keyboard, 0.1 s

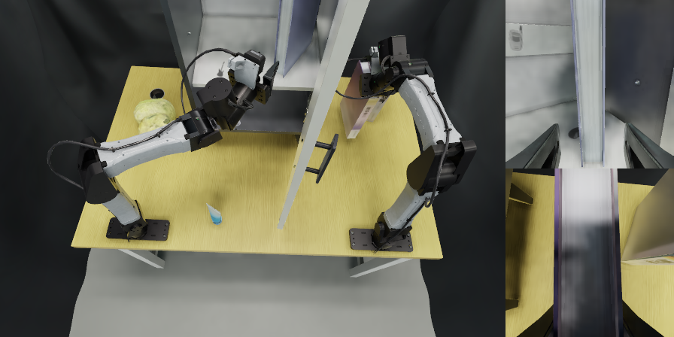R 374 756 652, -2 85 52, 100 -1 5, 32. L 36 543 551, 53 -14 84, 85 1 -53, 51. Camera 997, 1 90 43, 100 -1 0

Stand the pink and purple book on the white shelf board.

R> a6 r8 s15 q2 x32 L> a5 f10 s19 e2 z5
